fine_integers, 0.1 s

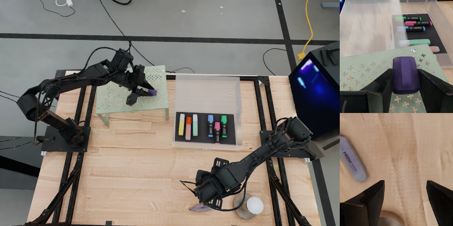R -192 -163 98, 2 3 -100, 97 -25 1, 45. L 179 107 189, -12 -82 -56, -99 12 3, 26. Camera -292 5 1032, 40 2 -91, 3 -100 -1
-19216,-16341,9796,-24806,-19159,-513,4462,17915,10656,18937,15274,-16893,7748,2573

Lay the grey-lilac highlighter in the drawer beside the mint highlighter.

-25144,-15044,8031,-22083,-22283,-425,4606,11308,10236,19561,15350,-17846,6946,0
